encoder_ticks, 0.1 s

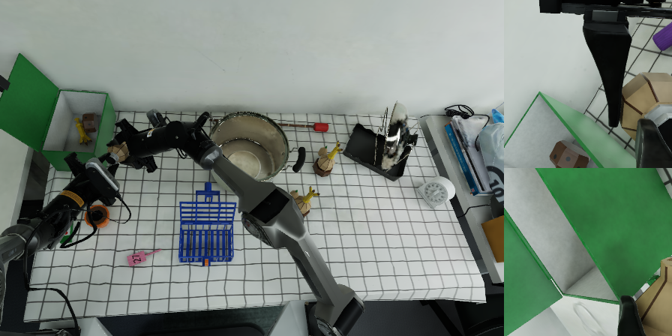R joints 42 145 -132 40 45 59, 427 192 120, 18 75 -64, -56 -46 -69, 46. L joints -1 94 -28 31 -45 32, 389 208 137, 85 -37 -37, -51 -49 -70, 25. Camera -1 12 864, 44 -19 -88, -10 -98 16
2526,3694,551,2506,2555,2720,46,2042,3115,1730,2401,1540,2414,25

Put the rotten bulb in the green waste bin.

2527,3693,558,2508,2556,2713,8,2042,3115,1728,2403,1542,2412,0
